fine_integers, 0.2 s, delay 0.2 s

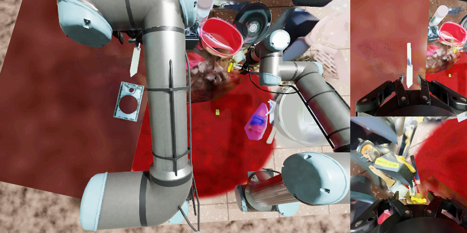R 706 -170 84, 15 -7 -99, -92 35 -17, 87. L 678 383 391, -1 1 -100, -22 -98 -1, 50. Camera 373 246 896, 6 -2 -100, -5 -100 1
70604,-17035,8391,-17261,25124,-2237,8728,67829,38276,39063,-31161,3397,210,5001

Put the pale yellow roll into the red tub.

71025,-16108,7017,-17626,24920,-2314,8733,67816,38276,39084,-31160,3396,211,5001
